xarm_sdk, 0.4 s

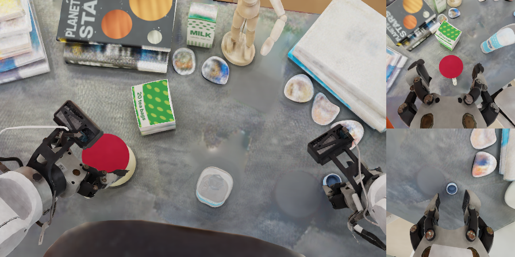R 327 -268 60, 25 21 -94, 65 -76 0, 56. L 316 162 156, 59 -42 -69, -59 -81 -1, 104. Camera 183 -14 1022, 21 3 -98, 13 -99 0
right.set_servo_cartesian([327.2, -268.3, 60.0, 179.8, -19.4, 40.3])
right.set_gripper_position(394)
left.set_servo_cartesian([316.0, 162.0, 155.8, -179.5, -46.2, -36.4])
left.set_gripper_position(738)

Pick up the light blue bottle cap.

right.set_servo_cartesian([329.4, -266.7, 57.4, 179.7, -19.9, 40.3])
left.set_servo_cartesian([316.1, 162.0, 155.8, -179.6, -46.2, -36.2])
left.set_gripper_position(736)
